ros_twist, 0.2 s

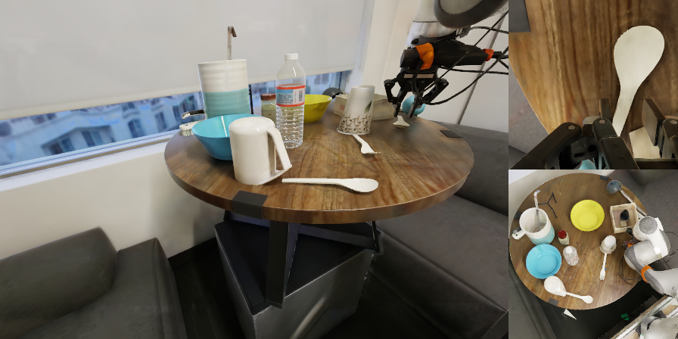R 442 -186 31, 11 -17 -98, 85 53 0, 33. Camera 205 489 191, 74 -48 -48, -57 -82 -7

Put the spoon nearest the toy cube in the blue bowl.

twist: {linear: {x: 0.000, y: -0.001, z: -0.028}, angular: {x: 0.00, y: 0.00, z: 0.00}}
gripper: {position: 0.032}
